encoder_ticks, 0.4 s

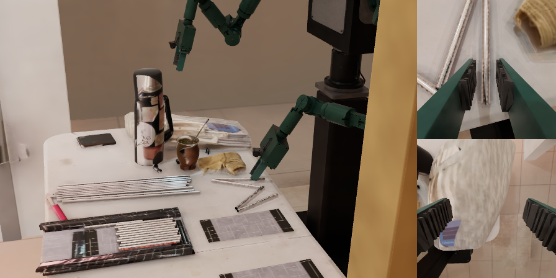R joints -77 62 116 -120 30 127 10, 441 -452 272, 24 2 -97, -5 -100 -3, 80. L joints 79 105 -32 -66 25 69 -66, 286 68 25, 48 -13 -87, -24 -97 1, 22. Camera 853 1692 915, -22 -89 -41, -97 24 0
1174,2753,3368,686,2394,3491,2156,80,2943,3238,1682,1293,2327,2838,1295,22

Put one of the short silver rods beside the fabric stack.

1169,2751,3373,684,2396,3490,2155,80,2943,3236,1681,1292,2325,2836,1301,0
